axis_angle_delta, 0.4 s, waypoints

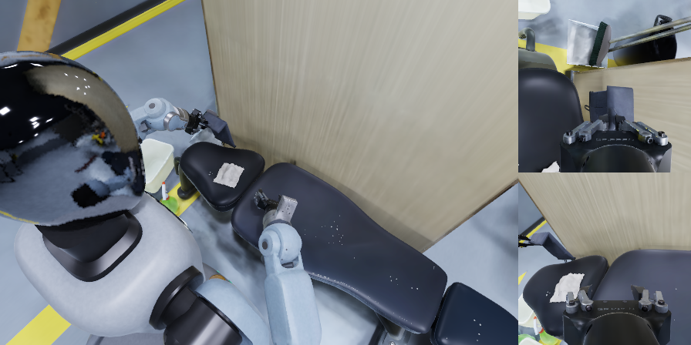R 419 -35 125, 62 53 -58, 42 -85 -32, 66. L 527 348 122, 65 9 -75, 75 2 66, 12. Camera -4 -303 964, 46 34 -82, 60 -80 0

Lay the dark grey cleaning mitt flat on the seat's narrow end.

right position: -0.1 13.6 -2.6; rotation: -0.86 0.11 0.50 20.1; gripper: 6.6
left position: -10.7 0.0 -7.1; rotation: -0.06 1.00 -0.03 5.7; gripper: 0.0
